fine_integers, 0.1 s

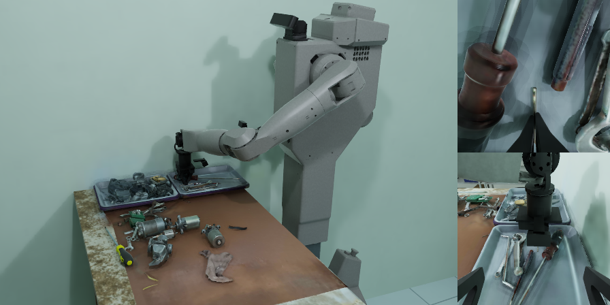R 280 -242 162, 98 2 -21, 2 -100 0, 89. L 488 -249 17, 0 0 -100, 1 100 0, 2. Camera 976 1631 868, -33 -88 -34, -94 35 0
27972,-24170,16171,-24403,-203,-19621,8908,48849,-24900,1682,82,31379,76,174

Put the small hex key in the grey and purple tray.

27970,-24164,16161,-24394,-219,-19611,8908,48978,-24987,1898,10,31367,-46,0
